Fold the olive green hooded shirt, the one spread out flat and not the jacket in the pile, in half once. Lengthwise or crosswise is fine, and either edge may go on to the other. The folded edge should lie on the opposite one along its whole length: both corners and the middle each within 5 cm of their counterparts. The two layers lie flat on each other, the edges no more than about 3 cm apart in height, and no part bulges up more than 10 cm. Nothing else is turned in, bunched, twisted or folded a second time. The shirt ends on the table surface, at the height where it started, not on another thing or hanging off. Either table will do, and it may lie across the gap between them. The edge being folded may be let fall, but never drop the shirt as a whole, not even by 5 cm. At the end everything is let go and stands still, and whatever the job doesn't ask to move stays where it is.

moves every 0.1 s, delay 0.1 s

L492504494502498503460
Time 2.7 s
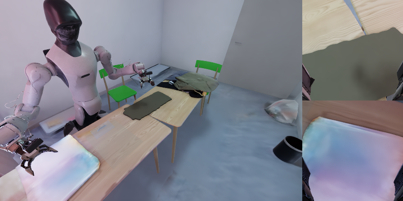C535 R366662331577558474468501405121e283644416 L492654512537555425412497453121e395642573

L484509487504497505460
L472515478506496509460
L466519474506494513460e489496508
L460521468506495516460e493494511
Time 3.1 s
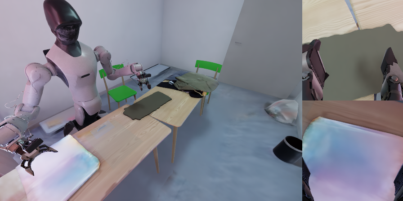C535 R366662331577558474468501405121e283644416 L485658507536563432416491446072e392643571

L457525467508496518472
L455526465508496518488
L455526463508496517500e510499501
L455529463510496514500e517497504
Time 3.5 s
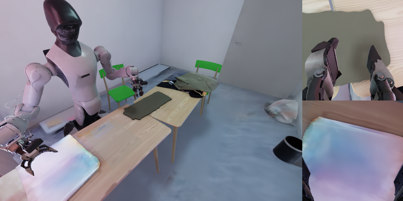C535 R366662331577558474468501405121e283644416 L469669494524578443426476437038e391643572

L456533466514498511500
L457534466516498507500
L461535467518497504500e531505481
L465536471517498502500e533503481
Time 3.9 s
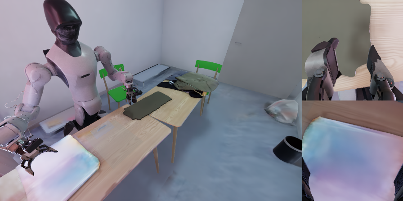C535 R366662331577558474468501405121e283644416 L453682482516591463435481426038e398644568

L472537478516499499500
L480534484512499499500
L486531489508500499500e515501486
L493524495504500499500e510499494
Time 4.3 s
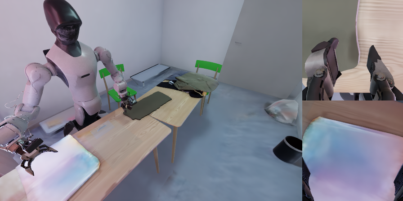C535 R366662331577558474468501405121e283644416 L443696474517597482438496422038e408645561

L498518499
L500510500
L500504500
hold
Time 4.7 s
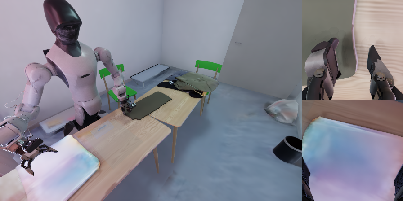C535 R366662331577558474468501405121e283644416 L442702473518597484438499422038e410645560

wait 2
L500503501501500500500
L500505501
L500506501501499500500
L500504501e509497501
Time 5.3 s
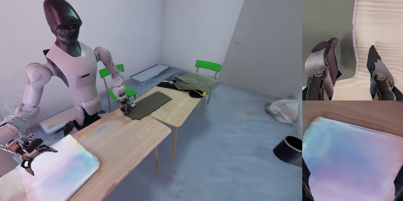C535 R366662331577558474468501405121e283644416 L442704473518597485438500422038e410645560

L501505501e511496502
L503505502
L502507502
L501505501
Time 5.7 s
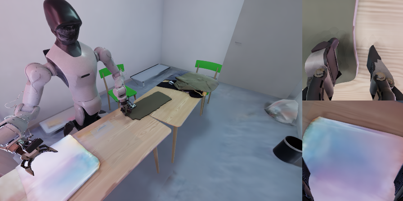C535 R366662331577558474468501405121e283644416 L442706473518597485438500421038e412644560

L499505501
L499505501e506497502
L499507501e506497502
L501505502
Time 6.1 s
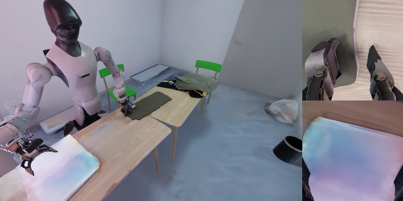C535 R366662331577558474468501405121e283644416 L442707473518597485438499421038e413644560

L500500500
L500500500
hold
hold
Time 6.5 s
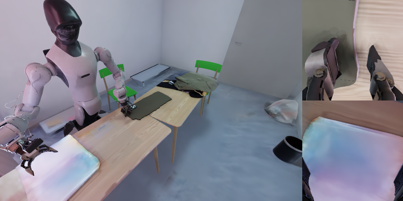C535 R366662331577558474468501405121e283644416 L442708473518597485438500421038e414644560

L500501501500500500463
L500502501500500500463
L499502501500500500475
L499503503500500500492
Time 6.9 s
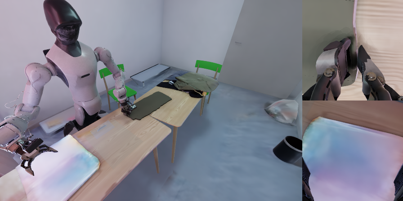C535 R366662331577558474468501405121e283644416 L442707472519597484438499421009e414644560

L499502502500500501492
L499501502501500501492
L499501502
hold
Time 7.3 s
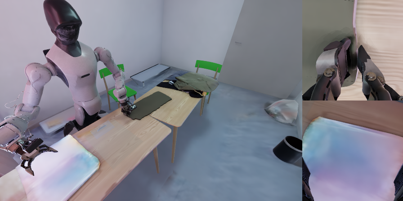C535 R366662331577558474468501405121e283644416 L442708473518597484438499422009e414644560

hold
L500489501
L501477502502500502492
L507460503502501503492
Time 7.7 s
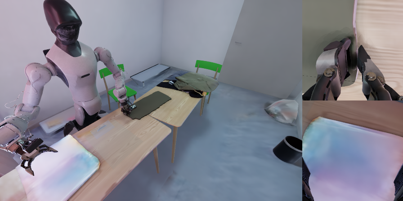C535 R366662331577558474468501405121e283644416 L441706474517598487438500421009e417642561

L514449504502502502492
L524442511502504501492
L531440519503506500492
L535442523504506498492
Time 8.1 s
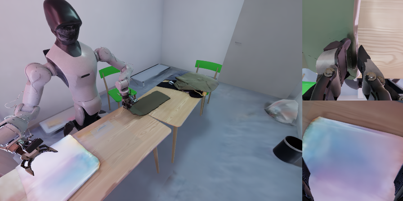C535 R366662331577558474468501405121e283644416 L445688479509599491436499423009e437626564

L536446526505507496492
L537448528506507493492
L537448528506506491492
L537448529507505490492
